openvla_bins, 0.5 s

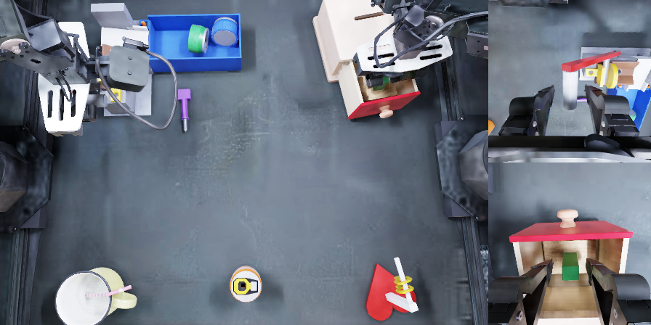R 256 -153 704, 0 18 98, -98 17 -3, 39. L -239 -95 593, 1 18 98, -4 -98 18, 43. Camera 744, 0 -18 -98

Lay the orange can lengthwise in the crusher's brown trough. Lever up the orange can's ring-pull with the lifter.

128 128 128 128 128 128 162 128 127 122 128 128 128 180
